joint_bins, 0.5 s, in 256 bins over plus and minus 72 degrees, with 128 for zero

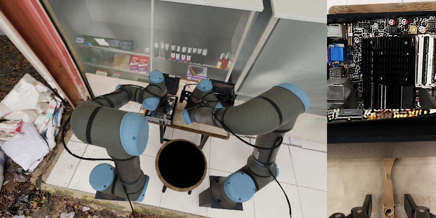R joints -57 -111 -122 -28 101 -46, 487 -87 19, 4 25 -97, 98 -18 0, 47. L joints -99 -102 -118 -45 83 -87, 477 59 85, 8 -12 -99, 97 -21 10, 82. Camera -139 20 1076, 51 4 -86, 7 -100 0

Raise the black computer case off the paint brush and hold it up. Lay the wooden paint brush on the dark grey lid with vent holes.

128 128 128 128 128 128 0 128 128 128 128 128 128 69
